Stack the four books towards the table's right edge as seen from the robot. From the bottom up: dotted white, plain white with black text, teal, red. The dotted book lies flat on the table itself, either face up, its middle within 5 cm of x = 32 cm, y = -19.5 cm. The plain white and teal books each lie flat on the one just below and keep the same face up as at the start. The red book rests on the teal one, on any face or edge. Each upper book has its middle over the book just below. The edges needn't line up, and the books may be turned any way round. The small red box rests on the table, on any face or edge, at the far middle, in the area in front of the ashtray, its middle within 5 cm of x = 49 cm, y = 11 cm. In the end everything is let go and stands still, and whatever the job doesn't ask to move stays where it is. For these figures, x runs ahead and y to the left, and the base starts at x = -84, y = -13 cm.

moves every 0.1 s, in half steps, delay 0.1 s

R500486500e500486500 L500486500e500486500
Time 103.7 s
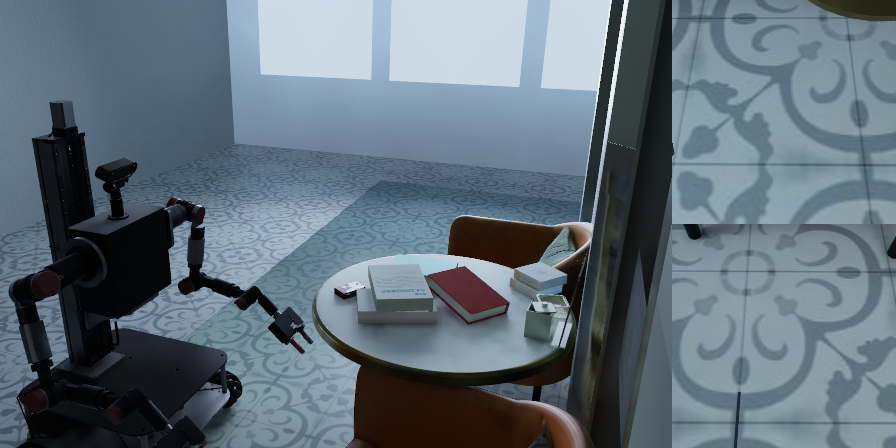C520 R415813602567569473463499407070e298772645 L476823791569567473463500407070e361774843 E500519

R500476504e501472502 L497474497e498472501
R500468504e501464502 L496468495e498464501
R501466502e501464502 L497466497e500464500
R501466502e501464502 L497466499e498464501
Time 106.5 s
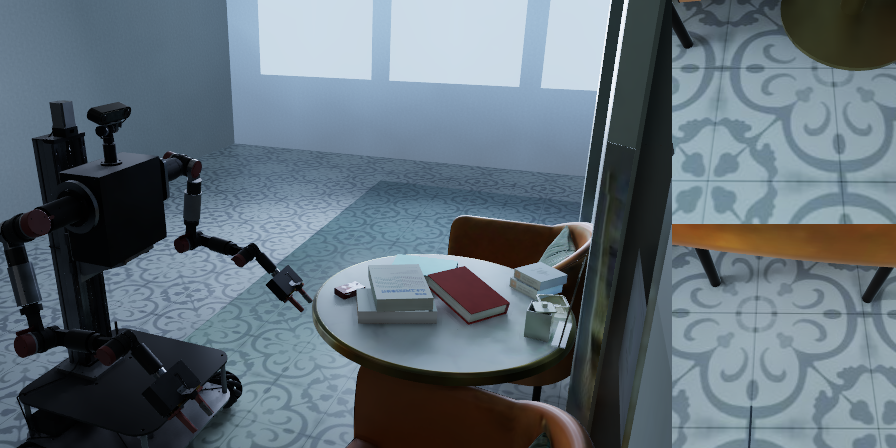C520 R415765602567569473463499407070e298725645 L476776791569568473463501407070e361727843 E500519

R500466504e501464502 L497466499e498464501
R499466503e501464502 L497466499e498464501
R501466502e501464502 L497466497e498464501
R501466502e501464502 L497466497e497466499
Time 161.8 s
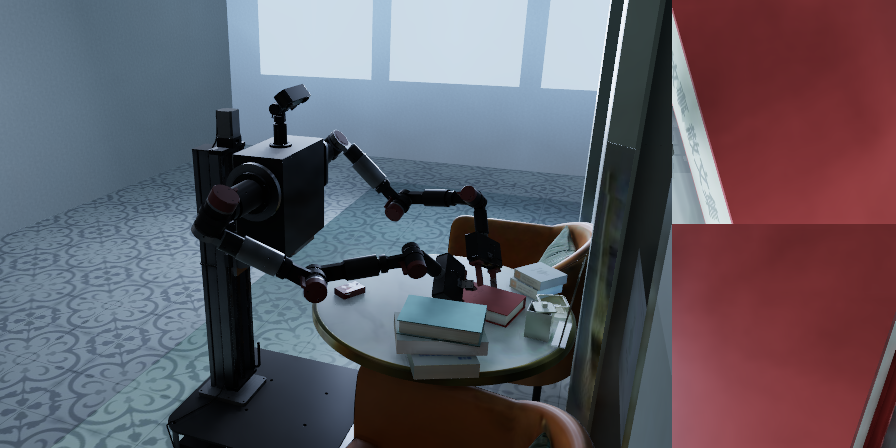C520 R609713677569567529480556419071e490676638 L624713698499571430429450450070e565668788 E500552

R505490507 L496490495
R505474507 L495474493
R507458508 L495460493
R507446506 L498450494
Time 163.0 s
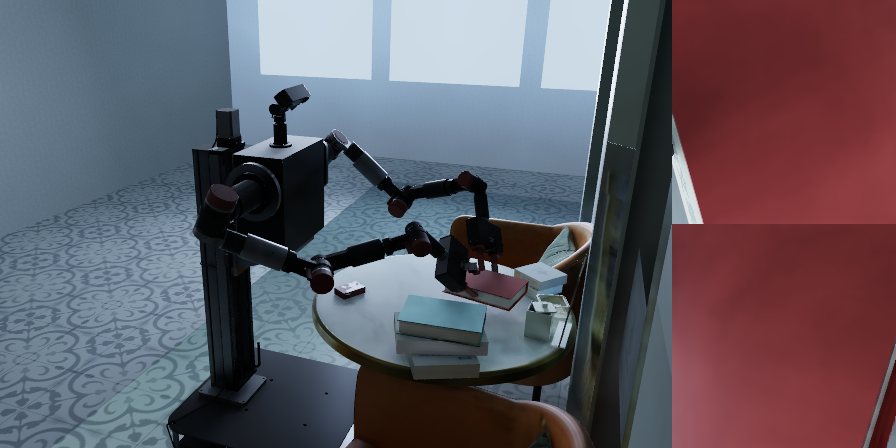C520 R610700678568568528479554418071e494670640 L624700697501572431430451448070e568665788 E500552

R501496502 L497498497
R501496502 L497498497
R501496502 L497496497
R501496504 L497496497
R501494504 L497498497
R501496502 L497498497
R501496502 L497498497
R501496502 L497498497
R495484493 L490484487
R491472484 L485472478
R480452465499496498500 L472456462499498498500
R469436450499494498500 L461438446499494498500
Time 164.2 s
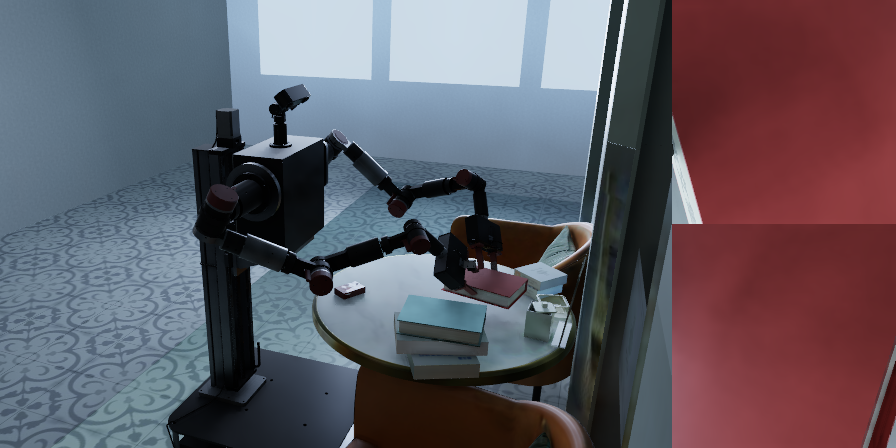C520 R608696675568568528480554418071e493671638 L622696695501572431430451448070e568664786 E500552

R460432432502492499500 L451432431498494501500
R454428421502490499500 L443428421498494501500
R447434409502492499500e499506460 L435432407499492498500
R442444402502490499500e498506458 L431442401499492498500
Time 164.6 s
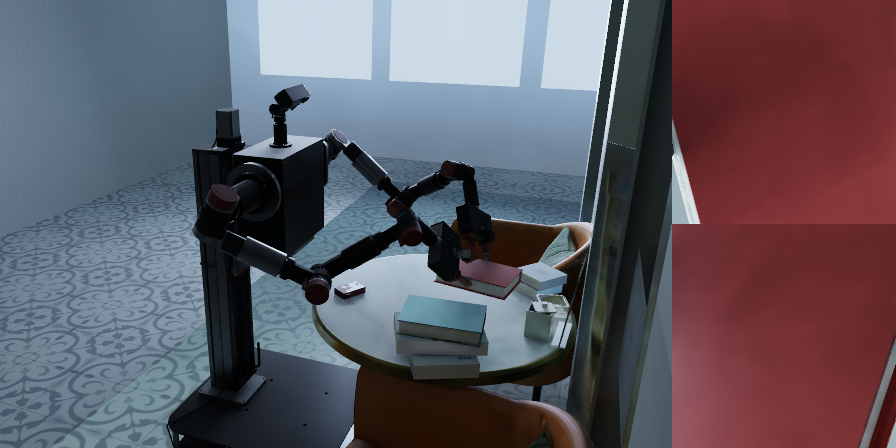C520 R599681660566568533485554417071e493673630 L612682680506573431434451443070e567662778 E500552

R441468401502490499500 L431466401498492501500
R441484399500490500500 L429482397497490499500
R440494397500490500500 L427490396499490498500
R442498402500490500500 L429494401498492501500
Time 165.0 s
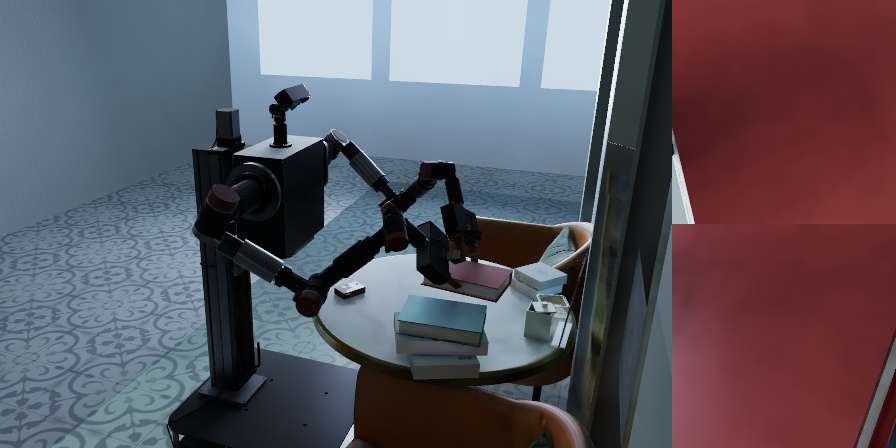C520 R585674635563567538493554416071e491675617 L596676656513573433439453437070e561660760 E500552

R445500410502490499500 L434496408498492501500e453496426
R450500417502490499500 L439496412498492501500e450492429
R456514427500492500500 L446508423497494499500
R462526437500494500500 L453522435497496499500
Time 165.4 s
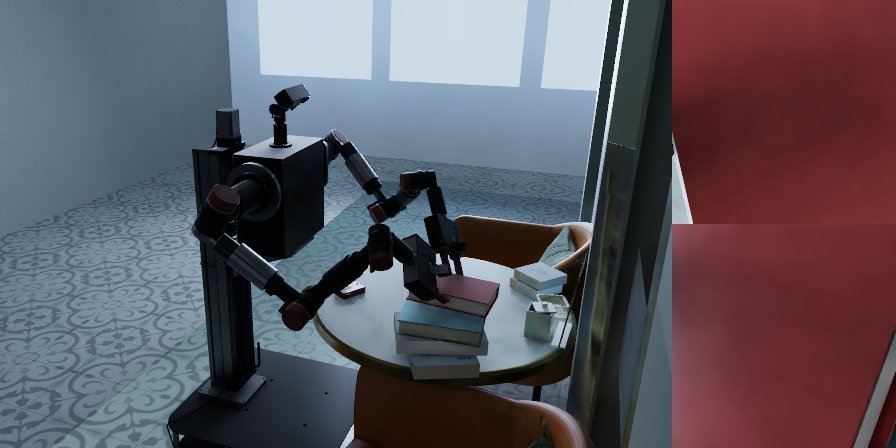C520 R575675619561567543498555416071e487678606 L585677640517573434442453433070e553660748 E500552

R474528456 L465524456
R483524474 L478520472498498501500
R491516488 L491514488
R495510493 L497508499
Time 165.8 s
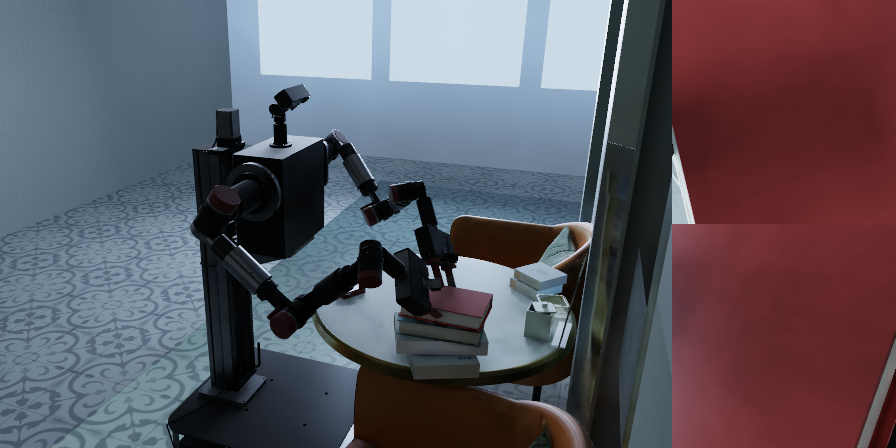C520 R569680610560567543499555416071e482681601 L579682632519572433443453433070e548660743 E500552

R494504491 L501504508
R494500485 L504502516
R493496481 L507496519
R492492480 L508490520
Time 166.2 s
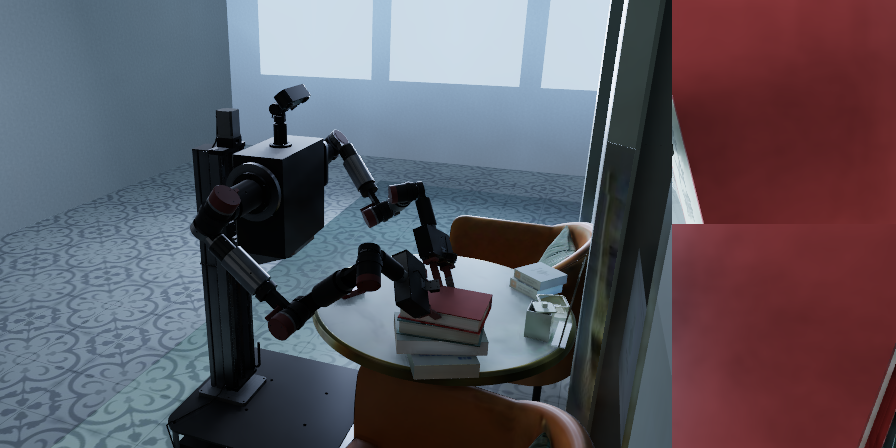C520 R568681609560567545501555416071e481681600 L579681633518571432443451434070e549662744 E500552

R495494487 L505494513
R499498496 L501500504
hold
hold
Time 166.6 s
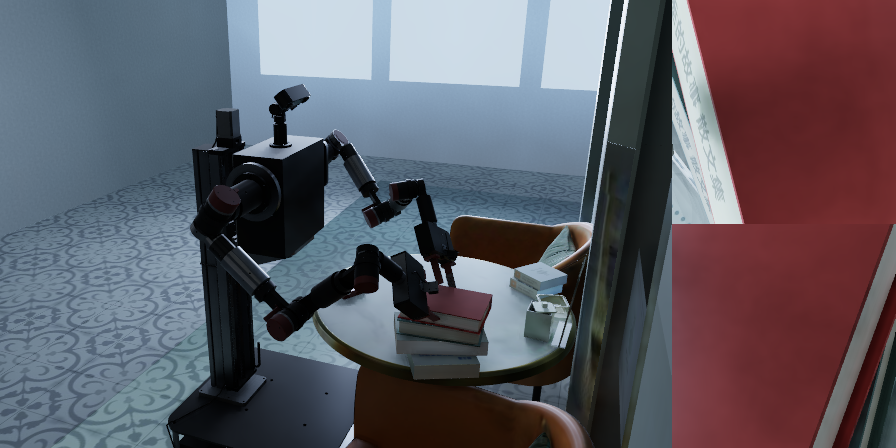C520 R567681607560567545501555417071e481681599 L579680635518571432443451434070e550662746 E500552

hold
R497498499 L494488507499504498500
R496496495 L488478513499510498500
R492496490 L477474529500518494500
R487494488 L467468541498526490500
R483492485 L457482554497534488500
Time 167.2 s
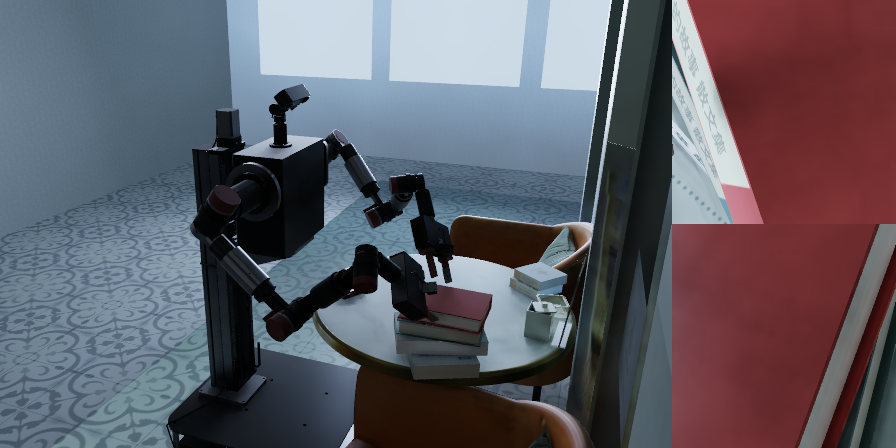C520 R566680606559567545501555417071e480681598 L575676639513570430435452441070e552664749 E500552

R482490481 L448494564497540486500
R480490478 L438498572496548484500
R476488477 L433502581498552484500
R473488476 L430504588497554482500
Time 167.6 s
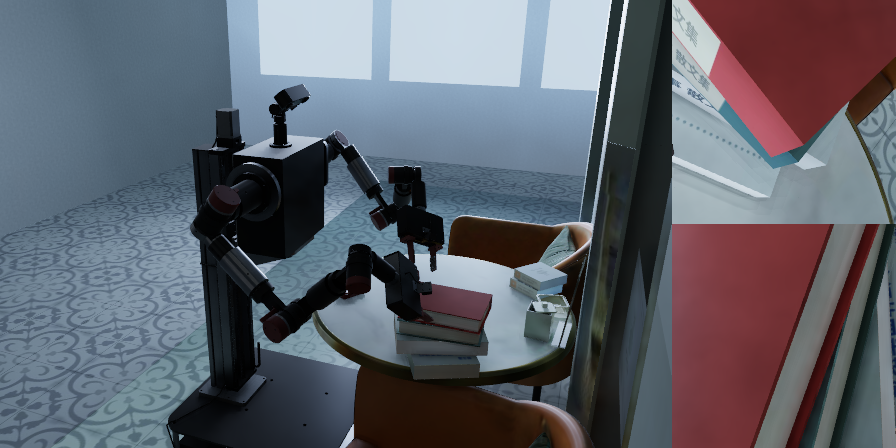C520 R562678602559567545501555417071e479680595 L563674653496567426414460468070e557669761 E500552

R474486474 L427502592497558482500
R474486472 L424506595497558482500
R472486473 L422506596496560480500e508512553
R472486473 L422528596498560479500e500518549
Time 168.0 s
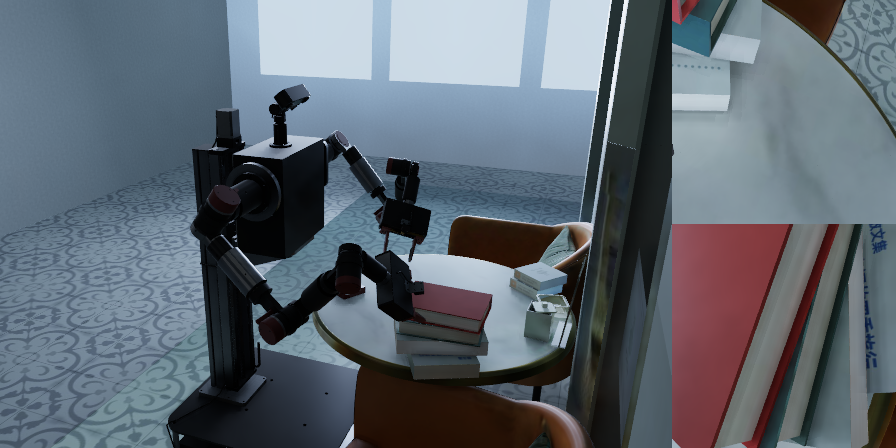C520 R556676597559567545501555417071e478680591 L547674673474568431404474510070e561672775 E500552

R472486473 L423544593496558480500
R474488474 L428566589497556482500
R478488477 L432576583498552484500
R478488478 L436584577499548486500
